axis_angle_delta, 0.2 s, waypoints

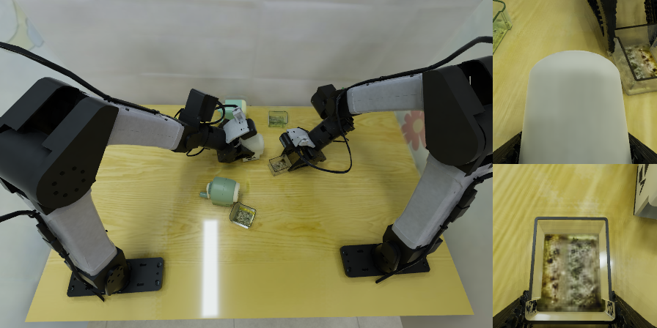R 273 -118 17, -23 64 -73, 95 31 -2, 46. L 313 -4 42, 11 -80 -60, -99 -14 1, 49. Camera -36 39 609, 46 -5 -89, -6 -100 3

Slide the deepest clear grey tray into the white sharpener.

right position: 2.5 0.0 0.1; rotation: -0.12 -0.12 -0.99 8.4; gripper: 4.0
left position: 0.0 0.0 -0.3; rotation: 0.72 0.58 0.38 0.4; gripper: 4.2
